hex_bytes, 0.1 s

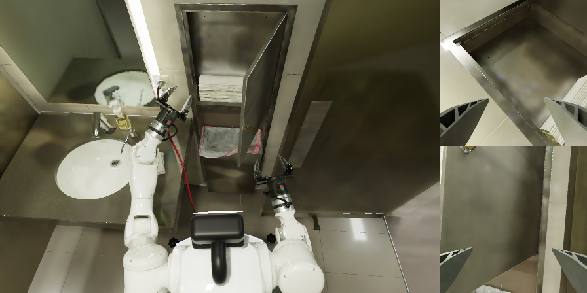R 179 890 535, -21 -20 96, 98 -8 20, 84. L -172 773 797, 54 -37 76, 70 69 -16, 71. Camera 1101, -1 83 56, 100 2 0

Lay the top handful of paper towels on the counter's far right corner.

8008008008008008000257E988F84D79677C89C392
